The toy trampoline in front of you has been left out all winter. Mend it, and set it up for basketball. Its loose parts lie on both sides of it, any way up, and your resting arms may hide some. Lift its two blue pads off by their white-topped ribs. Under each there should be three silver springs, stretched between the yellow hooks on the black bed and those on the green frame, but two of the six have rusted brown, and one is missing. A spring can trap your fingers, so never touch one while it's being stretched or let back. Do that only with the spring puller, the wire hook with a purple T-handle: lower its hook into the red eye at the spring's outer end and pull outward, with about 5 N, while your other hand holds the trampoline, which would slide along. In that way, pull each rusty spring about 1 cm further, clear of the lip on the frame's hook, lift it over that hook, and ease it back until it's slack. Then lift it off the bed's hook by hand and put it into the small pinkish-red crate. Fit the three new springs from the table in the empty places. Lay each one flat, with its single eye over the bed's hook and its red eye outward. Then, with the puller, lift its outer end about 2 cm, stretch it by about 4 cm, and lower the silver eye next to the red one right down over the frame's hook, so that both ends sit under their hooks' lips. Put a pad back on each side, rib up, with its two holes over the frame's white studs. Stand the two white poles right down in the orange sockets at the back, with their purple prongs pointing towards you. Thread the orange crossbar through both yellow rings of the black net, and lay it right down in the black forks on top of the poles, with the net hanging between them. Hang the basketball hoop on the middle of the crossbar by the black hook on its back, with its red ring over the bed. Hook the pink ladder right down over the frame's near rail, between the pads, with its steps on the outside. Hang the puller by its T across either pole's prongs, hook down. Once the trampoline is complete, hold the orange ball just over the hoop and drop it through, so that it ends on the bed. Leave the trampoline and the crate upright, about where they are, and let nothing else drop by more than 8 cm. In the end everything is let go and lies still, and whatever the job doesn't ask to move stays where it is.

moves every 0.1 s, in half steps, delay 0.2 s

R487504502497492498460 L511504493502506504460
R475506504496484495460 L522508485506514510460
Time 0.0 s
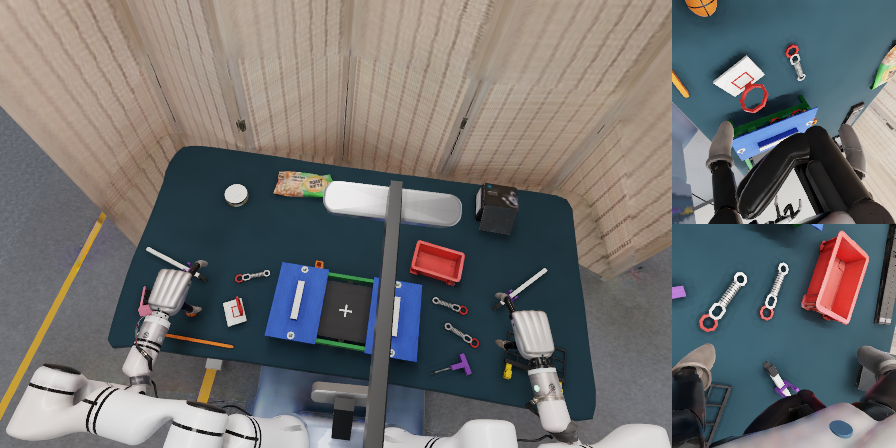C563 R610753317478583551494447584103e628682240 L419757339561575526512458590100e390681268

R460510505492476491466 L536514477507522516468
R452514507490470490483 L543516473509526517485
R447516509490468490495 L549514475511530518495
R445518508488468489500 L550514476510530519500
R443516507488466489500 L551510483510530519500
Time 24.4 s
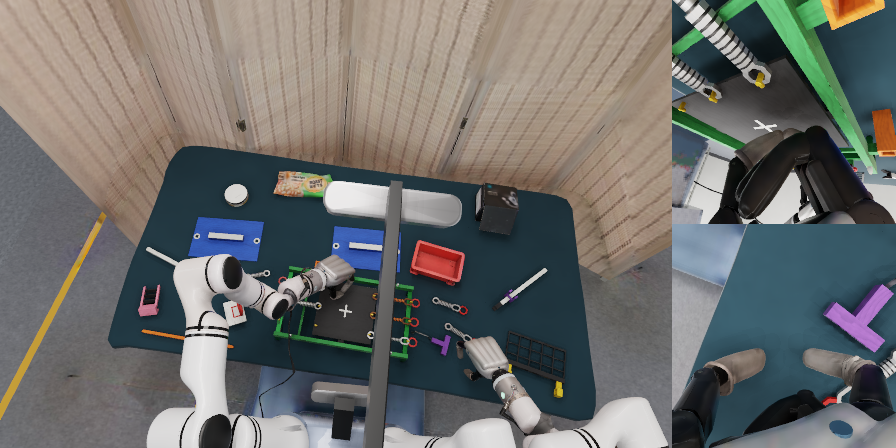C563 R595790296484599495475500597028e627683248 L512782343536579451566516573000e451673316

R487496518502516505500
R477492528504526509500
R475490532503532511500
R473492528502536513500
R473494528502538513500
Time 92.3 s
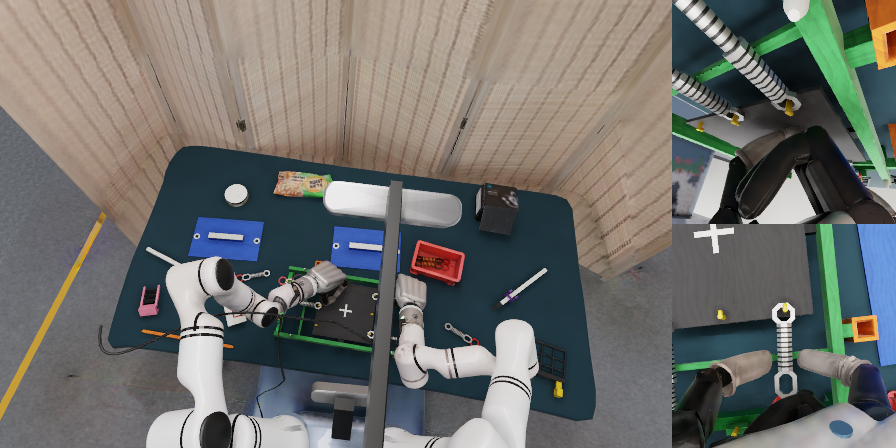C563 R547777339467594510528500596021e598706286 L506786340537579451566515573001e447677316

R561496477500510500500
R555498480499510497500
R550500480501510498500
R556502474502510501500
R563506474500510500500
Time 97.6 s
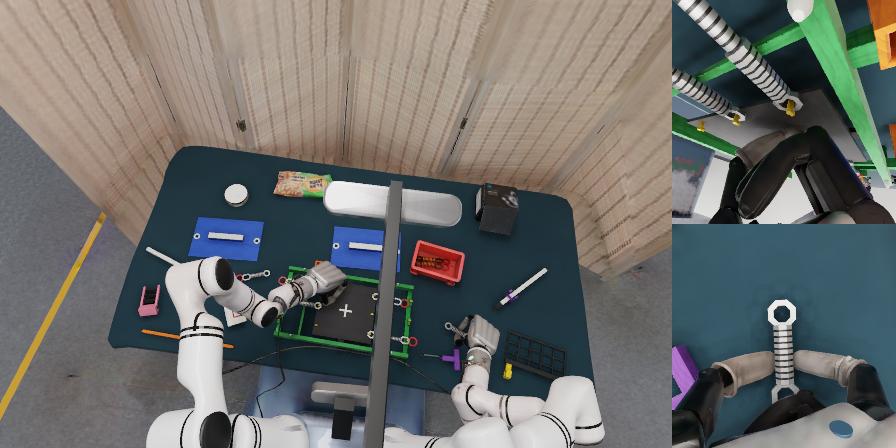C563 R596795318471594518556501583012e618705260 L506786340537579451566515573001e446677316

R507478508
R506480506
R508480507
R508484507
R507488508
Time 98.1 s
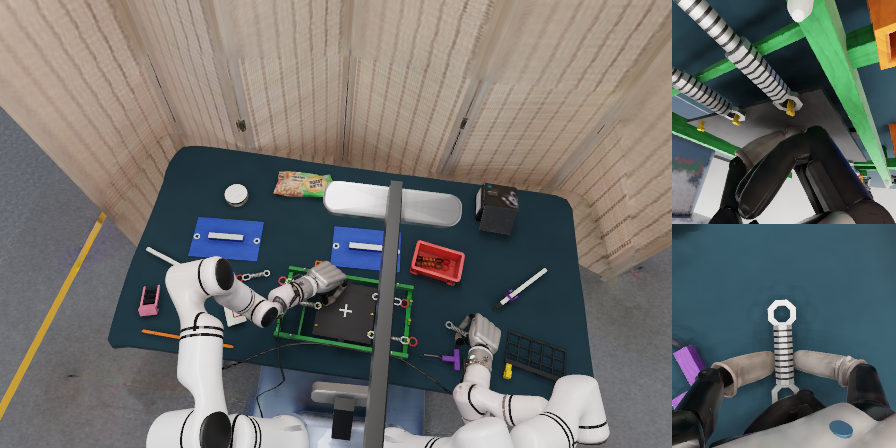C563 R596792318471594518556501583012e619703260 L506786340537579451566515573001e446677316

R505492507
R506492506
R506492506
R506494506
R504496505
R502496504
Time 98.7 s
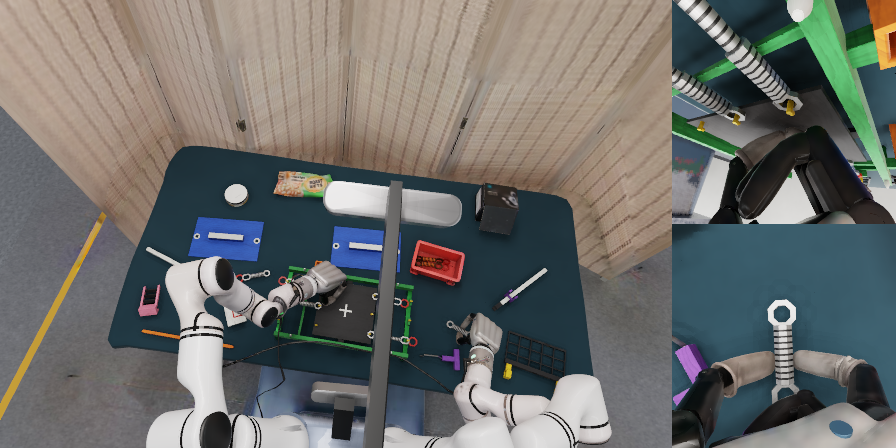C563 R597791319472594519556501583012e619702260 L506786340537579451566515573001e446677316

R501498503
hold
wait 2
R479490504500494500492 L498502499
R460480510502486501492
R442472513502482501492
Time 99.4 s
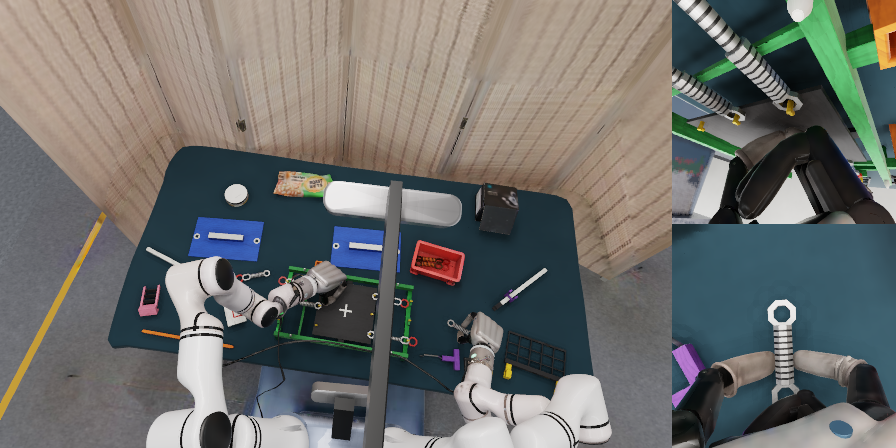C563 R596790319472594519555500583012e619702261 L506786340537579451566515573001e446677316

R439470511502482501492
R442474509502484501492
R441478506502484501492
R434478507502482501492
R434480507500482500492
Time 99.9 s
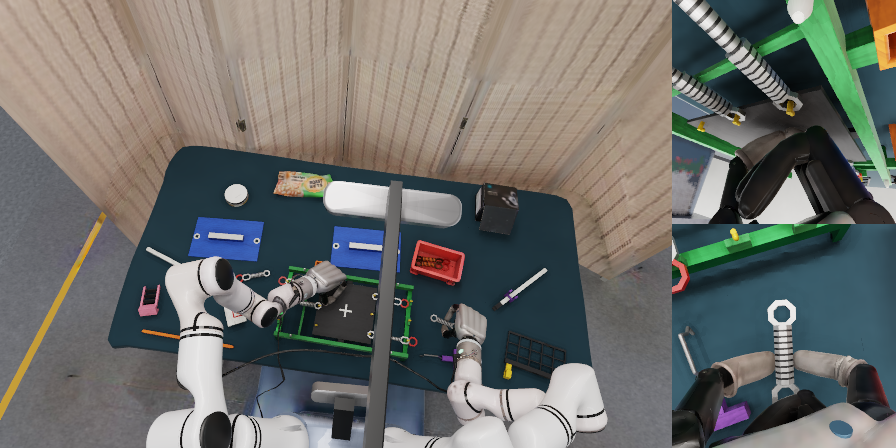C563 R579782323469594516540498592012e617702267 L506786340537579451566515573001e446677316

R433484506500482500492
R430488506499482502492
R430490506499484502492
R432494507499484502492
R427498507499482502492
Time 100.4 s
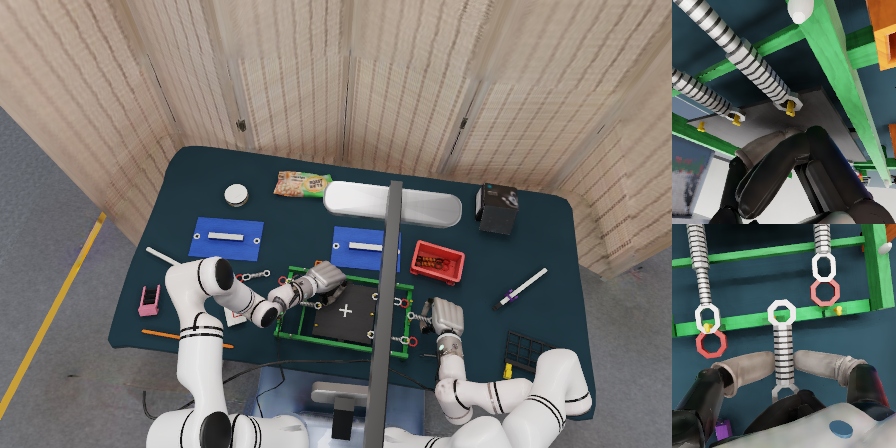C563 R563779325467594511525498597012e611703274 L506786340537579451566515573001e446677316

R430498506499482502492
R439504507497484501492
R452508507497488501492
R460508505497492501492
R467506502498492499492
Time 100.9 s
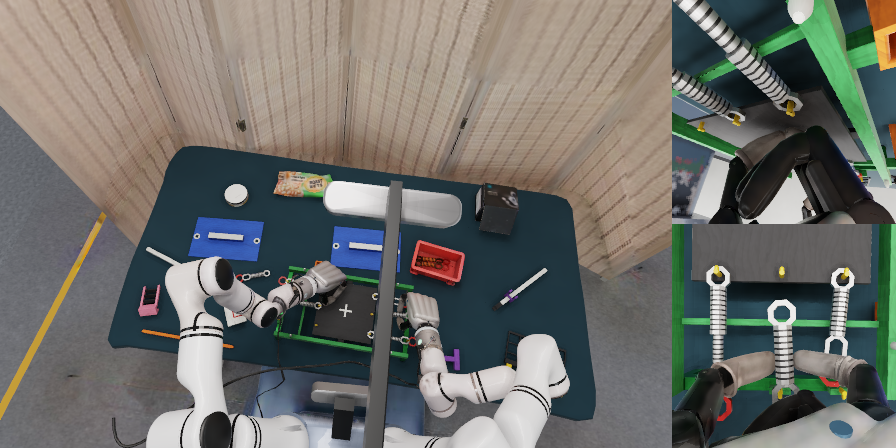C563 R549779327466594506513499599012e606705280 L506786340537579451566515573001e446677316

R473504503500494500492
R483504502
R487506499499496502492
R487508499
R486508501497496501492
